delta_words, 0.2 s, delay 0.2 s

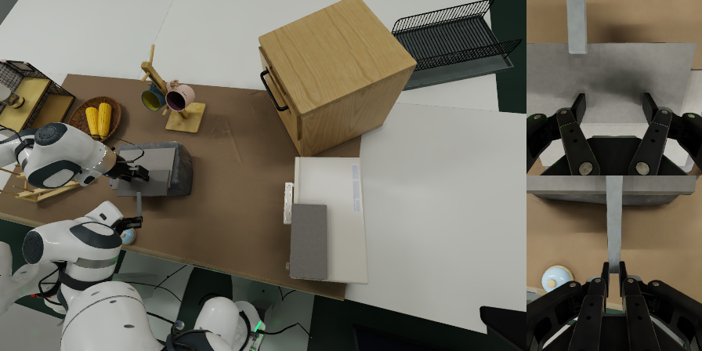R -557 783 144, 0 94 33, 100 0 -1, 14. L -583 784 298, 1 100 0, -100 1 3, 71. Camera 921, -14 93 34, 99 15 0

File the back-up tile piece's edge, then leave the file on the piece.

R left 67 down 13 away 5 tipaway 7 cw 1 close 14 L down 3 tipaway 0 close 1
